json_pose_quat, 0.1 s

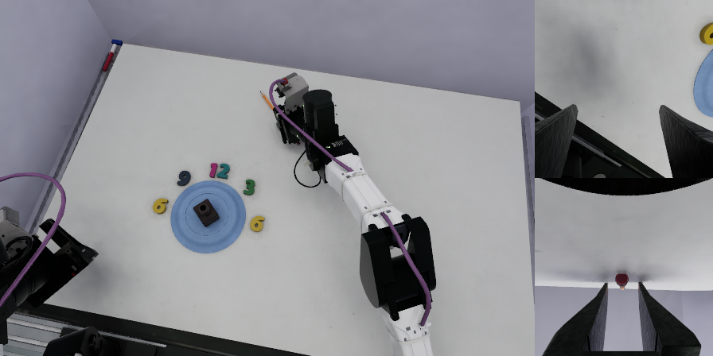R 597 43 19, 63 59 -49, -69 73 -1, 31. L 156 369 120, 46 19 -87, 72 -64 25, 75. Camera 145 1 779, 36 7 -93, 19 -98 0
{"right": {"position": [0.597, 0.043, 0.019], "rotation": [0.469, -0.321, 0.802, 0.183], "gripper": 0.031}, "left": {"position": [0.156, 0.369, 0.120], "rotation": [0.018, 0.870, 0.421, 0.257], "gripper": 0.075}}

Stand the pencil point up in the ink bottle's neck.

{"right": {"position": [0.596, 0.042, 0.017], "rotation": [0.464, -0.323, 0.804, 0.184], "gripper": 0.030}, "left": {"position": [0.166, 0.379, 0.121], "rotation": [0.012, 0.865, 0.420, 0.276]}}
